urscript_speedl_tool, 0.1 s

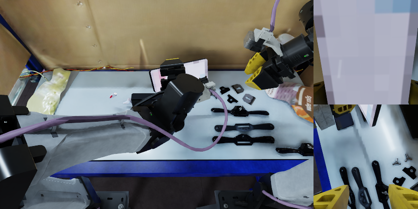R 251 352 315, -55 83 7, 28 11 95, 44. L 57 392 345, 14 28 95, 20 93 -31, 79. Camera 562, 0 84 54, 100 0 0

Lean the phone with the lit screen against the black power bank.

speedl(in_tool([0.109, -0.029, 0.083, 0.29, 0.13, -0.19]), a=5) # right
rq_move(138) # right
speedl(in_tool([-0.081, 0.016, -0.065, -0.05, 0.00, 0.44]), a=5) # left
rq_move(82) # left
